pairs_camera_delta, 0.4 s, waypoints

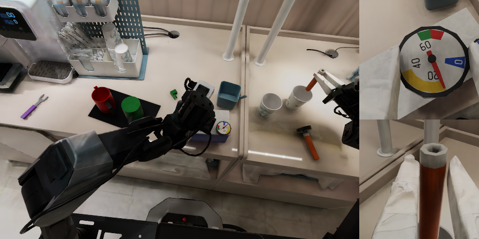R 477 -153 712, -44 -80 41, 90 -39 20, 19. L 65 -32 615, 39 -34 86, 86 47 -20, 50. Camera 762, 0 -45 -89

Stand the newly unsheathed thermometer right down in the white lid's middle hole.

R: rotation rx=+0.0 ry=+0.0 rz=-0.1 grip=-19 | L: position x=+7 y=+8 z=+6 grip=-41
